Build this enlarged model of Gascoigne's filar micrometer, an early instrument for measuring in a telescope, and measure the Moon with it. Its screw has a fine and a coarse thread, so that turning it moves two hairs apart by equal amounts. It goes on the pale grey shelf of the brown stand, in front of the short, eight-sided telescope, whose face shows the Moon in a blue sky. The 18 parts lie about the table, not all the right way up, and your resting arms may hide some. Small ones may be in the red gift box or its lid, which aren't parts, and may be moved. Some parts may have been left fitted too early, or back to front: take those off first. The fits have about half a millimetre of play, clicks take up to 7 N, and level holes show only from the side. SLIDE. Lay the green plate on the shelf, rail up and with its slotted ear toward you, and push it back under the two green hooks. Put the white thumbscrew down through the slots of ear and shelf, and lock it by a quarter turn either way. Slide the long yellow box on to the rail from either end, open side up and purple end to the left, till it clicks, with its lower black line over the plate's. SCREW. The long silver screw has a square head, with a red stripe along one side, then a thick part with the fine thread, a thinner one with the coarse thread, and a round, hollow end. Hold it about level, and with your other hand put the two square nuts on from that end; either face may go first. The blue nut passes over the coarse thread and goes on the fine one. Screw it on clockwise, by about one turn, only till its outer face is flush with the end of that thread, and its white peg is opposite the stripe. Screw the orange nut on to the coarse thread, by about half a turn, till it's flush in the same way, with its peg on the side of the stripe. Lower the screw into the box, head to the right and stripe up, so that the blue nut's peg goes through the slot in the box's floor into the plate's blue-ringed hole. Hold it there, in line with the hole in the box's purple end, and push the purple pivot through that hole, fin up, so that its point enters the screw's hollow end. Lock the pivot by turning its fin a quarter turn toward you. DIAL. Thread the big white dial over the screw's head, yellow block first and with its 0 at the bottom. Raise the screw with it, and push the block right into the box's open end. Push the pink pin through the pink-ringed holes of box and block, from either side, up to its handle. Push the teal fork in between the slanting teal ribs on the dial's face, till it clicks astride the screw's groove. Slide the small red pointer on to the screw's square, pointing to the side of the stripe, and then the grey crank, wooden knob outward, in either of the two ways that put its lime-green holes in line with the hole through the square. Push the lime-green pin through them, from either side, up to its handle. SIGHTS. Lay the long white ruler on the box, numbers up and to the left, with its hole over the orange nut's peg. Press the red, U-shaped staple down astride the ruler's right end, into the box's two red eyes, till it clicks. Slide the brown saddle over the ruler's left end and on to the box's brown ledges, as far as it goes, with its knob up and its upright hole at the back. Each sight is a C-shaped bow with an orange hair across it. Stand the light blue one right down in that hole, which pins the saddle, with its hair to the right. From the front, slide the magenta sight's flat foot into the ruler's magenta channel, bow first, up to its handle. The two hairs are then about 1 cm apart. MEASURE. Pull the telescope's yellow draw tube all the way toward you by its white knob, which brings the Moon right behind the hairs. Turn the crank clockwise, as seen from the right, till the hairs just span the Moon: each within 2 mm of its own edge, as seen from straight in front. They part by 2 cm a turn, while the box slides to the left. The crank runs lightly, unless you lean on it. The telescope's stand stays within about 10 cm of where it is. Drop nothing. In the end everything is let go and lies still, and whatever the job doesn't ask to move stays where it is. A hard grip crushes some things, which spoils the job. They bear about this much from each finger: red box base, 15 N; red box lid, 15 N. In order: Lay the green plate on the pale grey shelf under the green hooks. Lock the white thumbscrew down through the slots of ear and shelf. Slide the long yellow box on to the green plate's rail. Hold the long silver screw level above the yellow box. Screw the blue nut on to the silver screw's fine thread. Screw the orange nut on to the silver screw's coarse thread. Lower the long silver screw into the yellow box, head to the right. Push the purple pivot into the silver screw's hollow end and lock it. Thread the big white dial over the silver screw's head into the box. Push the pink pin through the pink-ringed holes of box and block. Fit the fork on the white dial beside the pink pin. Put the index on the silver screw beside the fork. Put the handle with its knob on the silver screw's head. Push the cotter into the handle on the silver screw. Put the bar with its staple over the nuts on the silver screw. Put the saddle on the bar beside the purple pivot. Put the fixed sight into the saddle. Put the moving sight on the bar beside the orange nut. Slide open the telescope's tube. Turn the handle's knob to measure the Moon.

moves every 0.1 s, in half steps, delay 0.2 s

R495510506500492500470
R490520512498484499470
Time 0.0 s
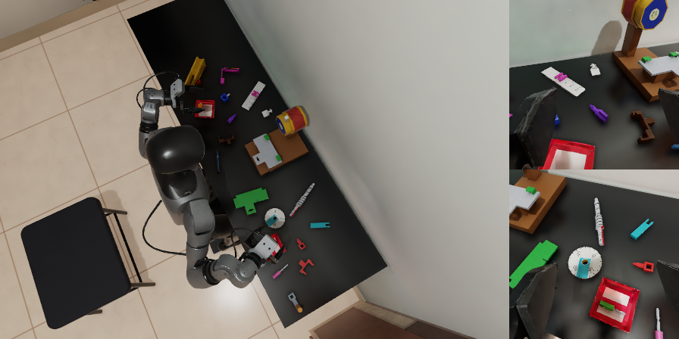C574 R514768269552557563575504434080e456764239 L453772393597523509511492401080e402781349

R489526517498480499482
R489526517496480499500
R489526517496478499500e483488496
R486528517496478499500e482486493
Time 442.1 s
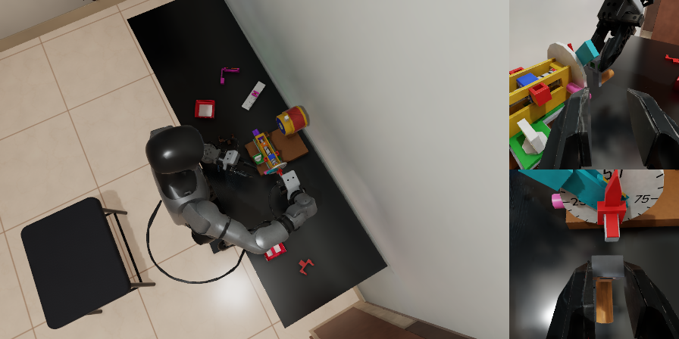C574 R525794321466571562589502546022e505748265 L500784327593513465465500406029e413784358

R500490510
R498494506
hold
hold
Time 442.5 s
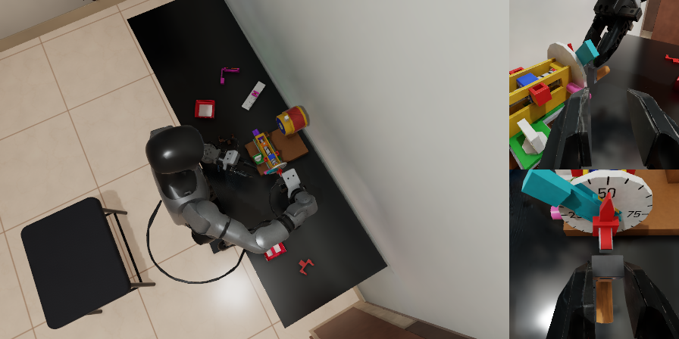C574 R526792322466569564589500546022e505748265 L500784327593513465465500406029e413784358

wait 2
R499500502
R497502503499500502490
R496502505
R496502505
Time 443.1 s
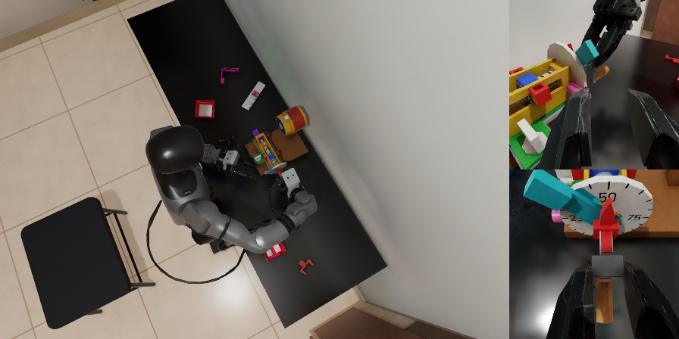C574 R525792323466569564589500546022e505748265 L500784327593513465465500406029e413784358

R497502503
R496502505
R497502503
R496504502
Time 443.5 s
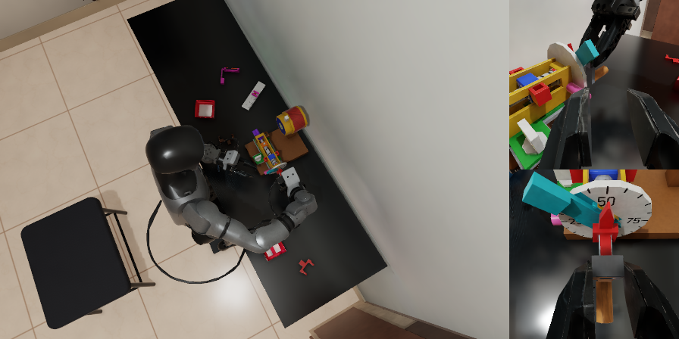C574 R525791324466569564589500546022e506747265 L500784327593513465465500406029e413784358

R495502503
R494502508
R493502505
R495502503
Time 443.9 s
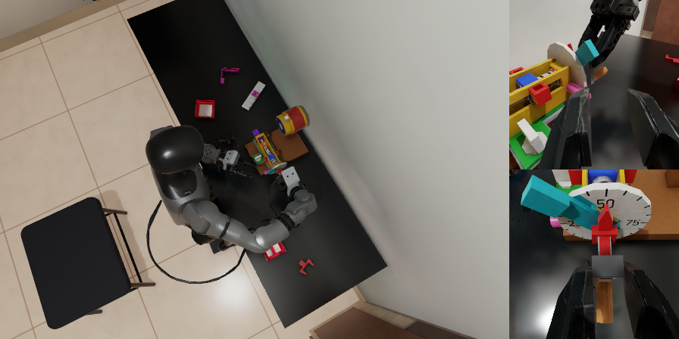C574 R525791324466569564589501546022e506747265 L500784327593513465465500406029e413784358

R495502503
R495502503
R495502503
R495502503
R495500503
hold
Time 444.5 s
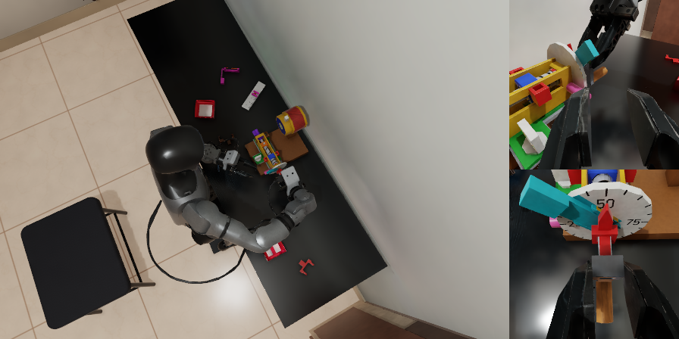C574 R525792324467569564589501546022e506747265 L500784327593513465465500406029e413784358

hold
hold
hold
R500500503
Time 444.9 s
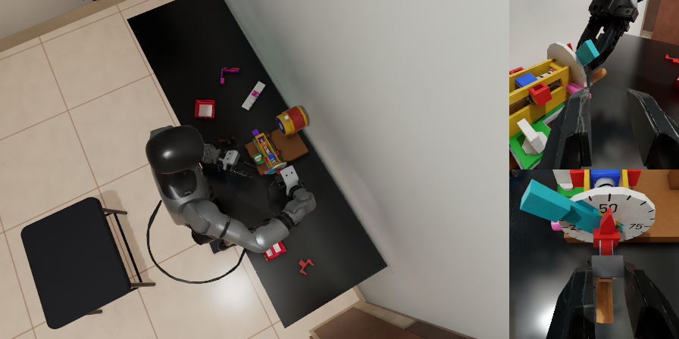C574 R524792325466569564589501547022e506748266 L500784327593513465465500406029e413784358

R499500504
R496500507
R494500511
R495498509
R496498507
R496498507
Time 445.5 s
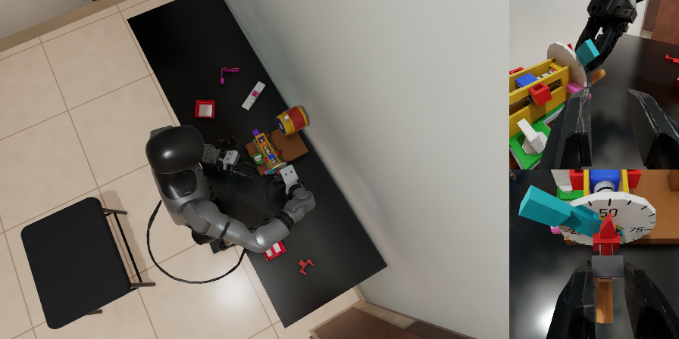C574 R524792326466569564589501546022e506748266 L500784327593513465465500406029e413784358

R496498512
R496498512
R495498509
R498498506
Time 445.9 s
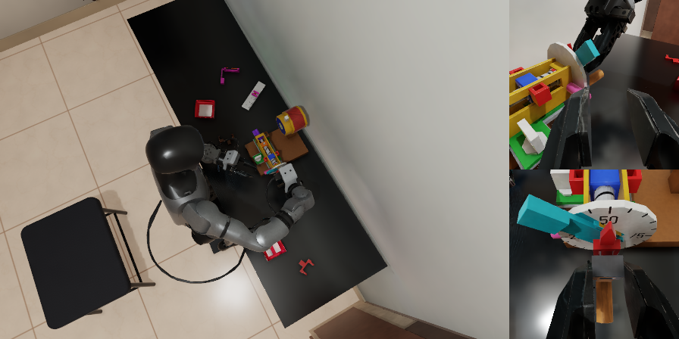C574 R523792327466569564589501546022e506747266 L500784327593513465465500406029e413784358

R499498504
hold
hold
R502498501500500500514
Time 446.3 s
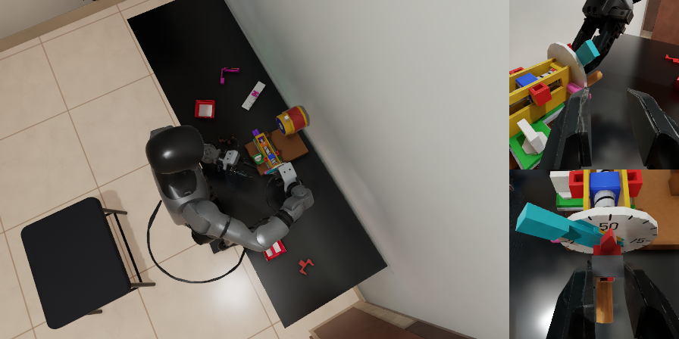C574 R523792328466569564589501546022e506748266 L500784327593513465465500406029e413784358

R502500501500500500510
R502500501500500500508
hold
hold
hold
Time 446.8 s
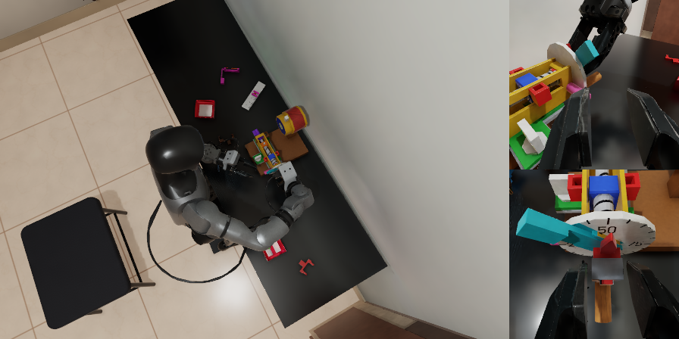C574 R523791328466569564589501546031e506747267 L500784327593513465465500406029e413784358

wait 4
R503494490
R507486482
R510478475
R512474476
R511472478
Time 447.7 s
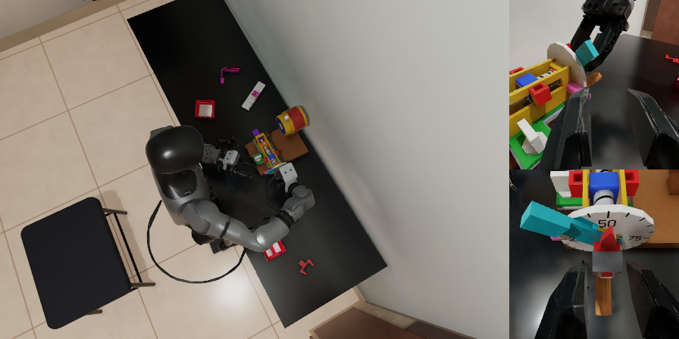C574 R524791326466569564589501546031e506747266 L500784327593513465465500406029e413784358

R508478484
R503488477495502496500
R499496473489502494500
R494502467485502493500
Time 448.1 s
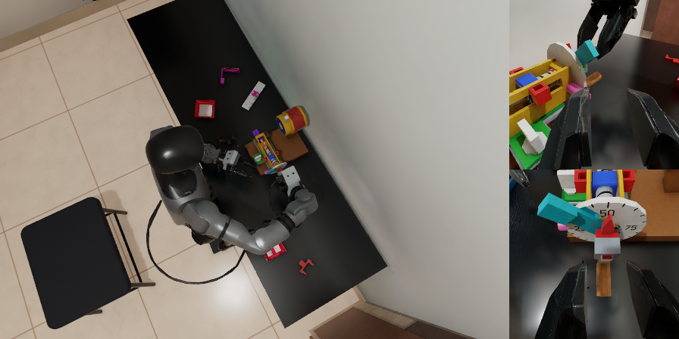C574 R525787322466570563589501546031e505744263 L500784327593513465465500406029e413784358

R492510465484500495500
R494510467485500493500
R494512467484502492500
R493514464484502492500
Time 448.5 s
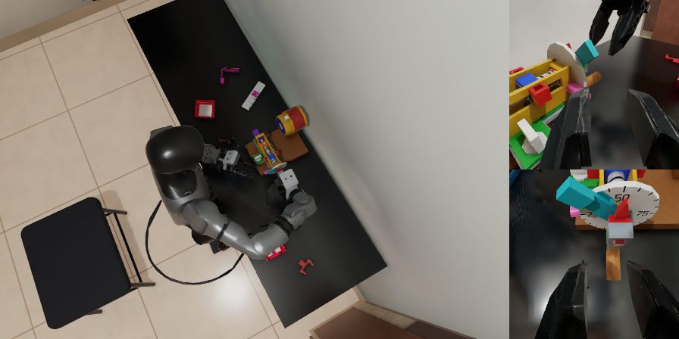C574 R524787318468575558588501547031e504742260 L500784327593513465465500406029e413784358

R492516462481502492500
R492518462482502493500
R492518462481502492500
R492516462484502492500
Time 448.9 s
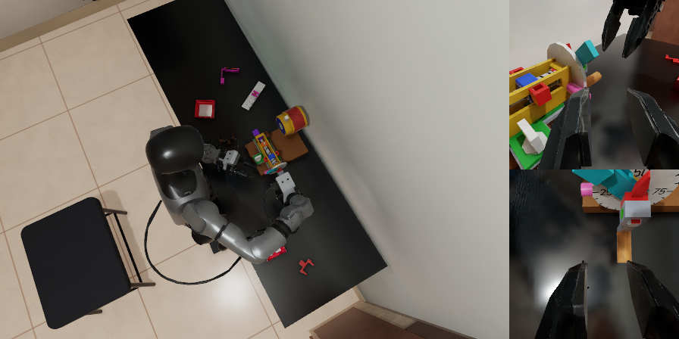C574 R522788313472581551589501546031e503739257 L500784327593513465465500406029e413784358

R492516460481504492500
R493516461481504492500
R492518460481502492500
R493516461482502490500
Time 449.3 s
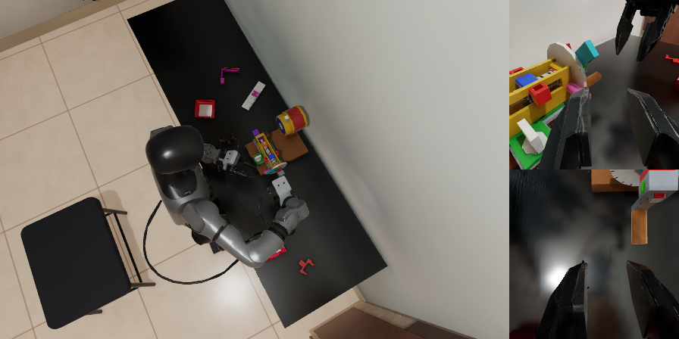C574 R521791306477588543589501545031e501736254 L500784327593513465465500406029e413784358

R493516461482502490500
R492516460481502492500
R492518460481502492500
R493516458481504492500
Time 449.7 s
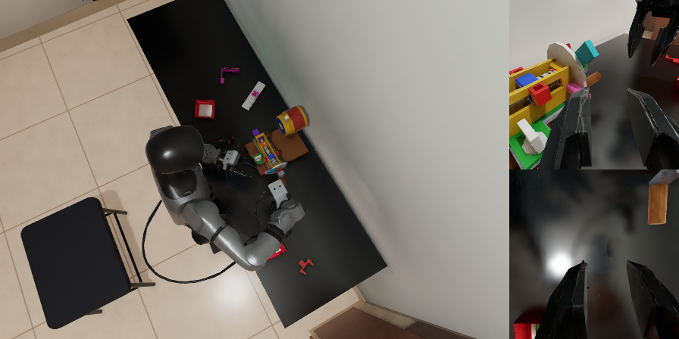C574 R519792302481592535589501546031e499735252 L500784327593513465465500406029e413784358

R493516458481504492500
R491518457481504492500
R491518457481502492500
R491518457481502492500
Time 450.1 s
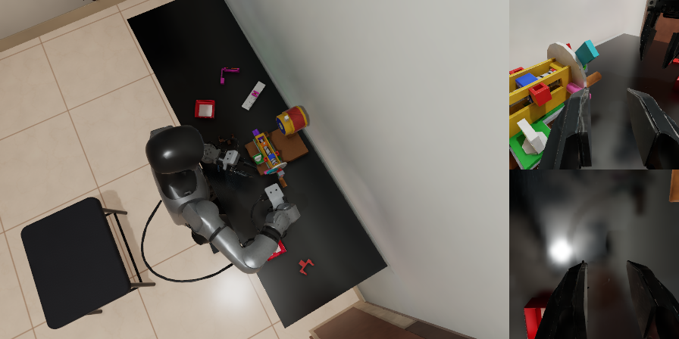C574 R518794296486595527589501545031e498733250 L500784327593513465465500406029e413784358

R493516455481502492500
R491516457481504492500
R491516457481504492500
R491516457481502492500
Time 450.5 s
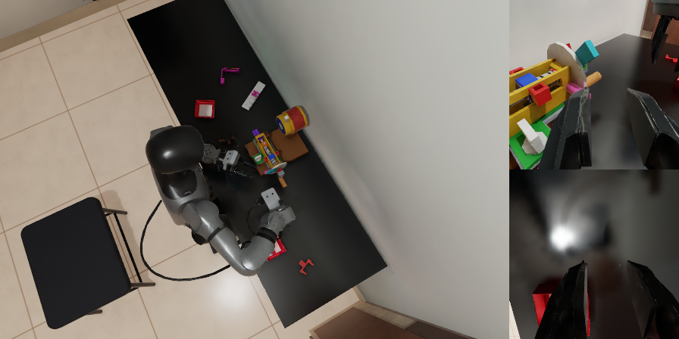C574 R516796291490598518589501545031e496731249 L500784327593513465465500406029e413784358

R491516454479502491500
R491516454479502491500
R491516454481504492500
R493516455481504492500
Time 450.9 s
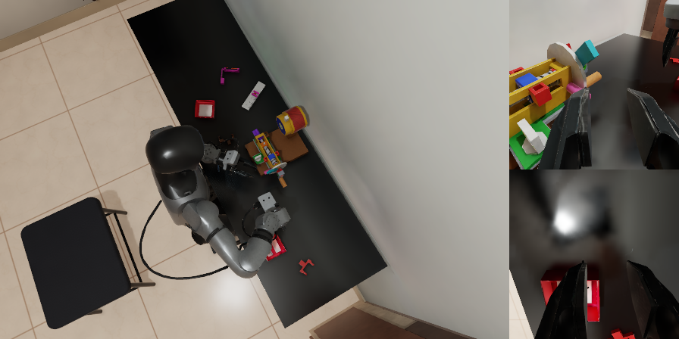C574 R515797285495600509590500544031e495730248 L500784327593513465465500406029e413784358

R491514457481502492500
R490514458481502492500
R492512460482502493500
R493512461484502495500
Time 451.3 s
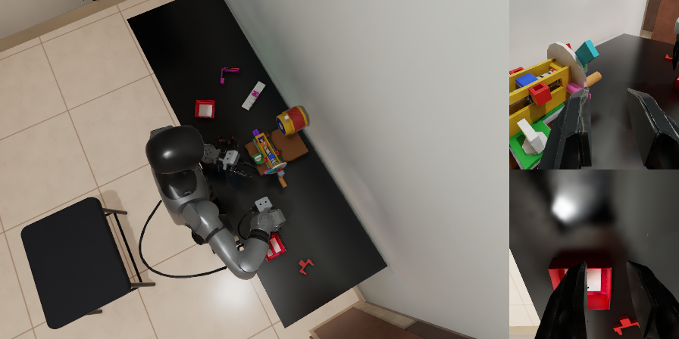C574 R514799280500600500590500544031e494730247 L500784327593513465465500406029e413784358

R493512464487502494500
R494510469488502496500
R494508472488502496500
R494508472488502496500
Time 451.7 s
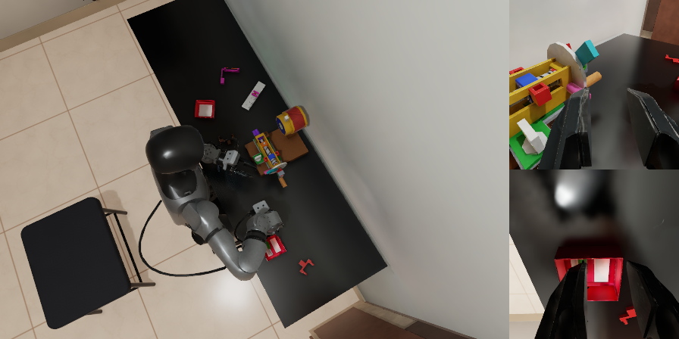C574 R513801276503600493590500544031e494730246 L500784327593513465465500406029e413784358

R493510474488502496500
R493510474490502497500
R493508477490502497500
R492508478491500498500
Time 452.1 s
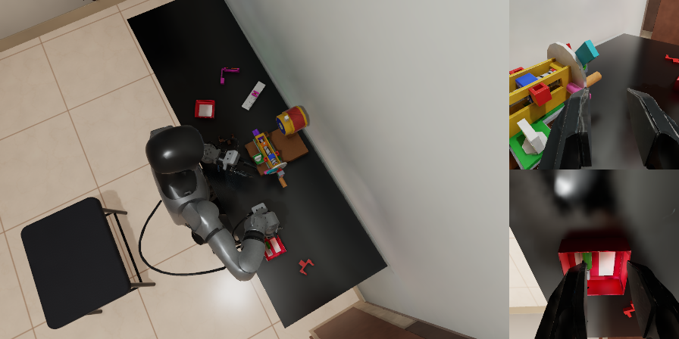C574 R512801273506599488590499543031e494730246 L500784327593513465465500406029e413784358

R492508478491502498500
R494508479493500499500
R494508479491502498500
R494508479491500498500
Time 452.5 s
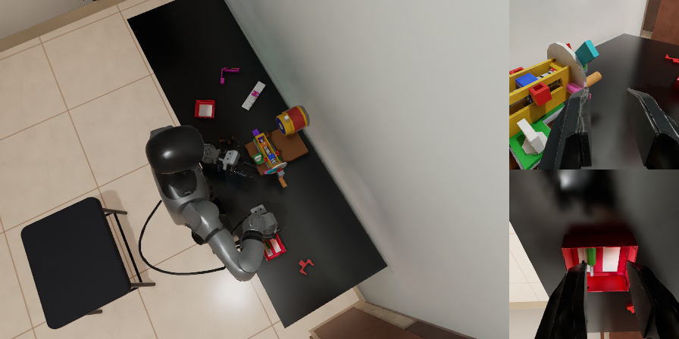C574 R512802271508599485590499543031e494731246 L500784327593513465465500406029e413784358

R492508478490502500500
R491508480490500500500
R491508480491500498500
R491508480493500499500
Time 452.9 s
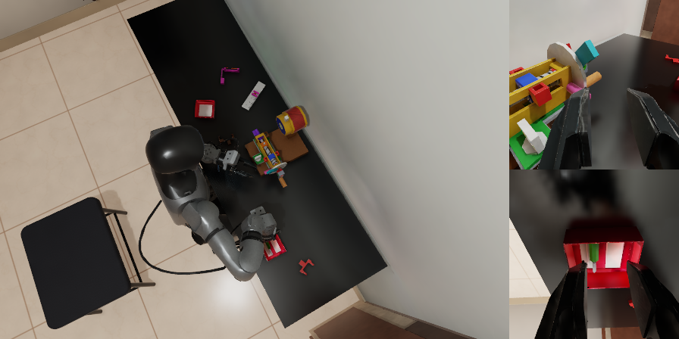C574 R512802270509598482591499542031e494731246 L500784327593513465465500406029e413784358

R491508480493500499500
R494506482493502499500
R495504483494502501500
R494504488
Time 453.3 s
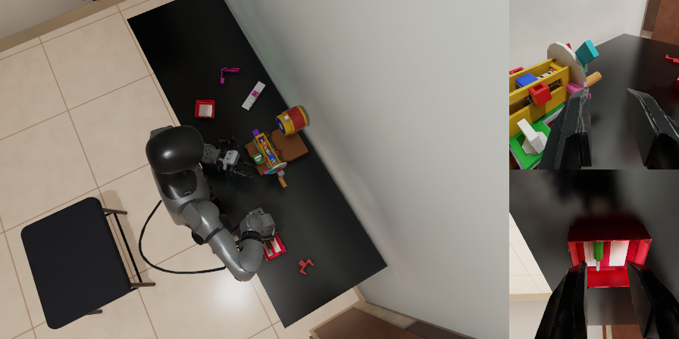C574 R511803268510597480590499543031e494731246 L500784327593513465465500406029e413784358

R493504489
R494504488
R494504488
R496502489
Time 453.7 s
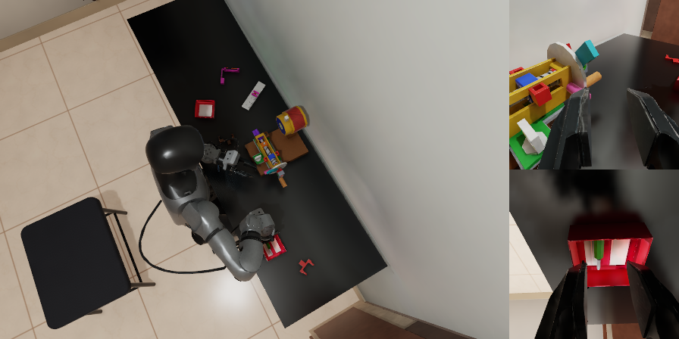C574 R511803268510597479591500542031e494732246 L500784327593513465465500406029e413784358

R498502493
hold
hold
hold
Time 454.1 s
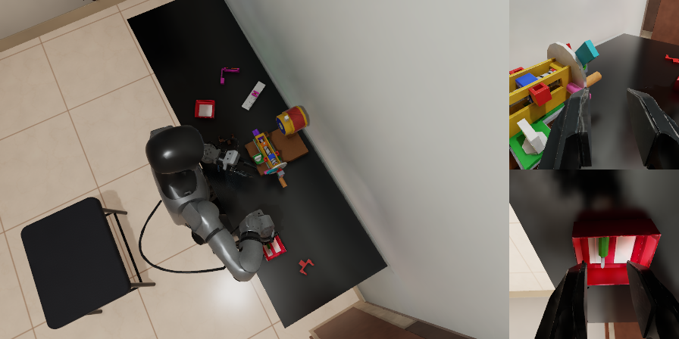C574 R510803267510597478591500542031e494732246 L500784327593513465465500406029e413784358

hold
R501508498500498500489
R503516497498498499489
R505520497500498500493
R506520499
